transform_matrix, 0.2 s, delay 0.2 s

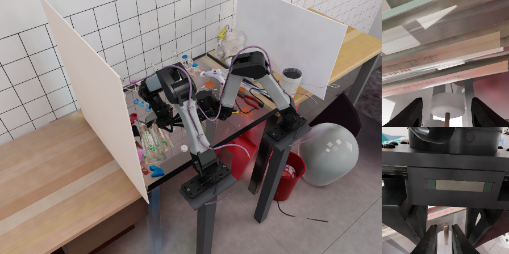R 326 157 42, 52 78 -34, 84 -55 1, 12. L 334 167 15, -22 -28 -93, 82 -58 -2, 43. Camera -520 706 1072, 55 -42 -73, -61 -79 0
right matrix: 0.177 0.837 0.518 0.326 0.295 -0.547 0.783 0.157 0.939 0.014 -0.344 0.042; gripper: 0.012
left matrix: 0.531 0.818 -0.223 0.334 0.770 -0.575 -0.277 0.167 -0.355 -0.024 -0.935 0.015; gripper: 0.043

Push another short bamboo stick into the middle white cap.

right matrix: 0.212 0.835 0.508 0.318 0.311 -0.551 0.775 0.146 0.926 -0.006 -0.376 0.044
left matrix: 0.533 0.818 -0.219 0.337 0.770 -0.575 -0.276 0.170 -0.351 -0.022 -0.936 0.026; gripper: 0.044
